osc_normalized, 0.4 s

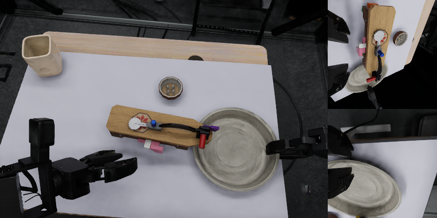R 365 -268 49, 2 57 -82, 2 82 57, 22. L 294 121 154, 47 -66 -59, -31 -75 58, 43. Camera 155 21 759, 41 3 -91, 7 -100 0

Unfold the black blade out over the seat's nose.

[-0.004, -0.058, 0.094, 0.000, 0.000, 0.000, 0.47, 0.024, 0.010, 0.003, -0.001, 0.052, 0.071, -0.06]
